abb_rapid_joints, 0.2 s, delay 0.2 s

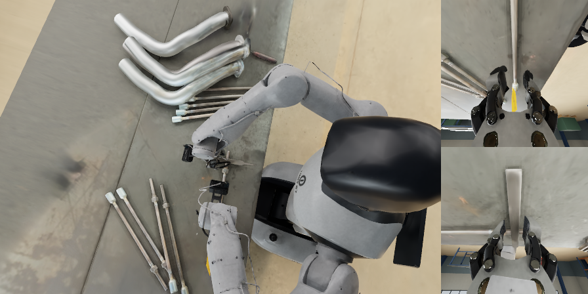R joints 30 -90 -46 -73 65 37 59, 418 -33 21, -14 -2 -99, 15 -99 -1, 38. L joints -49 -48 45 -118 -11 -19 -61, 336 187 93, 0 0 -100, -99 -17 0, 33. Camera 341 166 1086, 7 -23 -97, -94 -33 1
T_ROB_R: MoveAbsJ [30.3,-89.7,-46.1,-72.5,65.0,36.7,59.4], vmax, fine, tool0;
T_ROB_R: g_MoveTo 37.5;
T_ROB_L: MoveAbsJ [-48.9,-48.5,44.6,-118.0,-11.0,-19.0,-61.2], vmax, fine, tool0;
T_ROB_L: g_MoveTo 32.7;

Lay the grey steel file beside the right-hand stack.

T_ROB_R: MoveAbsJ [30.3,-90.0,-46.1,-72.3,64.9,36.9,59.4], vmax, fine, tool0;
T_ROB_R: g_MoveTo 0.0;
T_ROB_L: g_MoveTo 33.3;
